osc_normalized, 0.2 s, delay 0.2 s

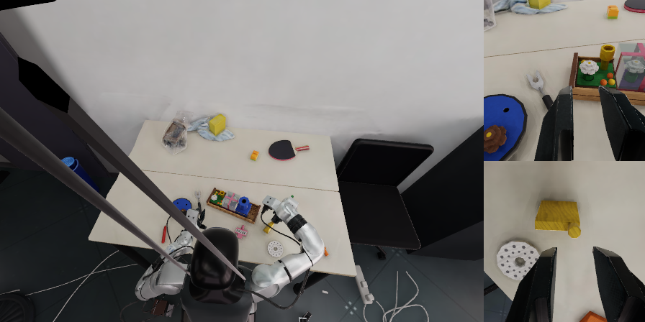R 288 -201 107, 9 14 -99, 84 -55 0, 28. L 297 132 106, 95 -18 -26, -19 -98 0, 21. Camera -119 -57 1012, 62 3 -79, 8 -100 3

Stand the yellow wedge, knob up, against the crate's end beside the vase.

[0.004, 0.006, -0.065, -0.003, -0.003, 0.001, 0.34, 0.000, 0.000, 0.000, 0.000, 0.000, 0.000, 0.50]
